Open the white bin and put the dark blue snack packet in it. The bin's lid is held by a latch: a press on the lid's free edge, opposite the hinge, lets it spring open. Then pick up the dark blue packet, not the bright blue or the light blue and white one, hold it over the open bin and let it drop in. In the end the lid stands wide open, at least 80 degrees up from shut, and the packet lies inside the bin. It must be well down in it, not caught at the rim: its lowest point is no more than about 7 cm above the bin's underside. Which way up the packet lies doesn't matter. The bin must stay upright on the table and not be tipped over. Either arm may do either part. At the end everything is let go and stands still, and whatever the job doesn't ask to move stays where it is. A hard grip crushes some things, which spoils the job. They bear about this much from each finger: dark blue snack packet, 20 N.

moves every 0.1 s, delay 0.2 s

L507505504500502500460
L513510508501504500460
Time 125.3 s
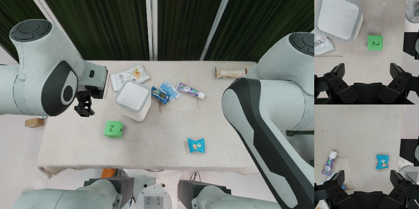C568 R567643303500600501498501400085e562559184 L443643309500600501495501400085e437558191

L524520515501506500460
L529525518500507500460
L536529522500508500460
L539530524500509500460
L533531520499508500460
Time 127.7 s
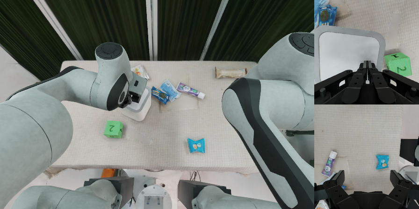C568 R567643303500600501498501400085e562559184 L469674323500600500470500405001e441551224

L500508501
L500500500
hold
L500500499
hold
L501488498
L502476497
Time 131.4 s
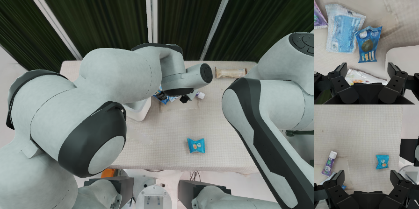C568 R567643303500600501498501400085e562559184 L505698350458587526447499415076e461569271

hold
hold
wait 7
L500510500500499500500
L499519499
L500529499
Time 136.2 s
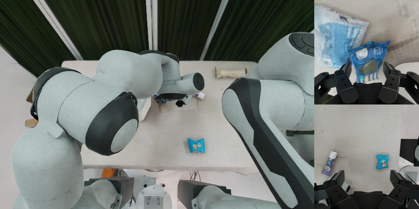C568 R567643303500600501498501400085e562559184 L503713352457587526448499415053e465577279

hold
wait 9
L500496500
L500491500
L502480500
L504471500
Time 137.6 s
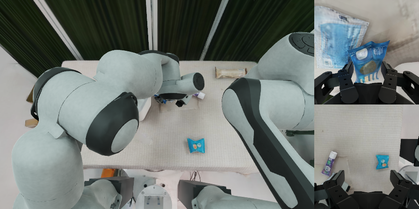C568 R567643303500600501498501400085e562559184 L503713352457587525448499415053e465576277

L511466499
L516467499
L517473500
L514479500
L506490500
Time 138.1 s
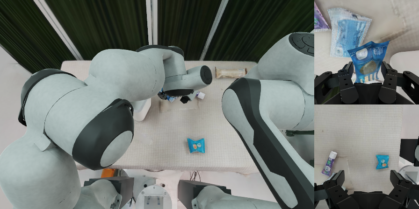C568 R567643303500600501498501400085e562559184 L509699352457587526448500415053e464572273

L501495500
L499497501
L500497500
L501497500
L501497500
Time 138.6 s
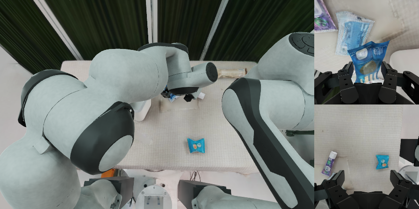C568 R567643303500600501498501400085e562559184 L510697352457587525448499415053e464572272

L501497500
L500498500
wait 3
L502491501498499496500
L504482502497498492500
L507466500496497486500
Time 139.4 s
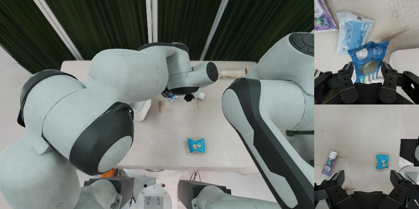C568 R567643303500600501498501400085e562559184 L511696351458588524448499414053e463569270

L510458493495497483500
L512450483495495482500
L511447477495493482500
L507448470496492482500
L502449468496491482500
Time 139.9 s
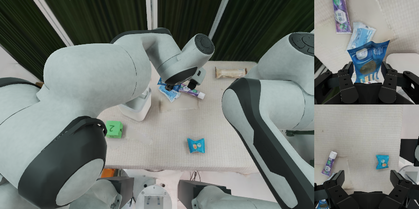C568 R567643303500600501498501400085e562559184 L517672347484598514458506410053e454560256

L492452466497490483500
L488453465498488483500
L474460466498485484500
L466464469499484483500
L456475478500484483500
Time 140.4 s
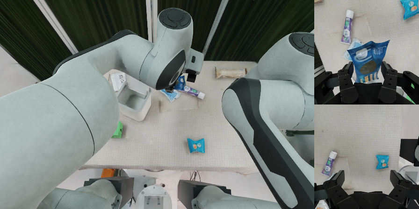C568 R567643303500600501498501400085e562559184 L513646330513599510482512402053e447552226

L452484482501484483500
L447499491502483484500
L446507497503483484500
L449523505504485484500
L454533510506486484500
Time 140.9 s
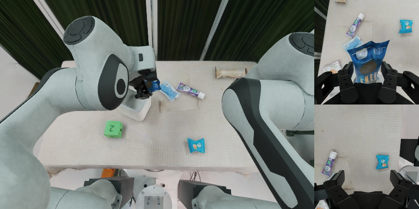C568 R567643303500600501498501400085e562559184 L486639323538590520518513403053e438554201

L470542513506490486500
L484542512506493489500
L496534513504496492500
L498529510504497494500
L501518506503499496500
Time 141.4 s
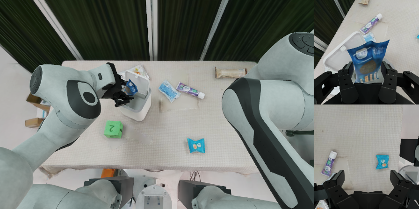C568 R567643303500600501498501400085e562559184 L472658328552578535538515409053e432554205

L500513505
L500505503
L499502502
hold
hold
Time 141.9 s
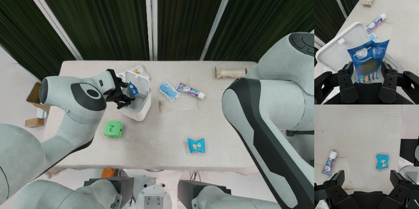C568 R567643303500600501498501400085e562559184 L472663330555575537539516409053e430552214

L499500500500499499518
L499500500500499499518
L499500500500500500515
L500500500500500500506
L497490499498500504500
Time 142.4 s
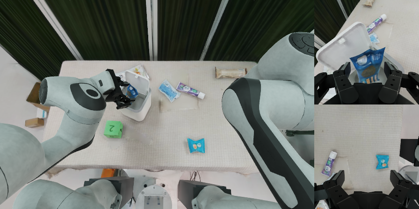C568 R567643303500600501498501400085e562559184 L472663330555574537539516409070e430552212

L495480497496501507500
L491464494492502513500
L489457491490503516500
L489462494491502515500
L493472495493501511500
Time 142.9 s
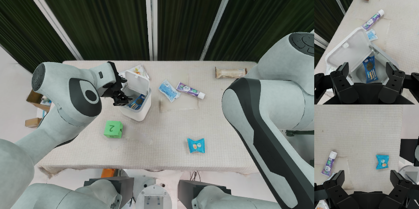C568 R567643303500600501498501400085e562559184 L469651328543585529534515407070e433554204

L496492497496500505500
L498498499
hold
hold
hold
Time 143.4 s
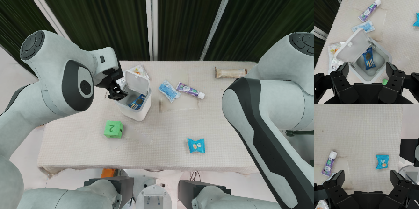C568 R567643303500600501498501400085e562559184 L468644327535591523532512406070e437555198

hold
hold
hold
hold
hold
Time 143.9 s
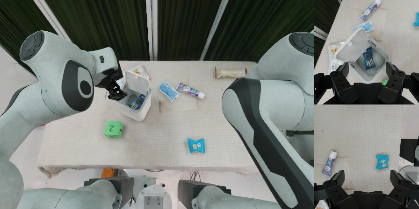C568 R567643303500600501498501400085e562559184 L467644327535591523532512406070e437555198

hold
hold
hold
hold
hold
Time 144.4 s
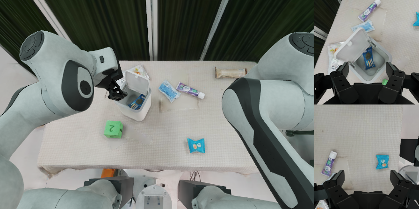C568 R567643303500600501498501400085e562559184 L467644327535591523532512406070e437555198

hold
hold
hold
hold
hold
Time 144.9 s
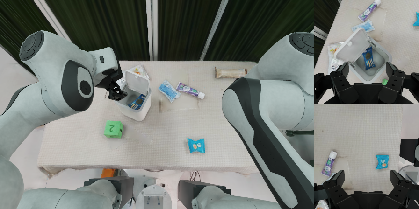C568 R567643303500600501498501400085e562559184 L467644327535591523532512406070e437555198

done
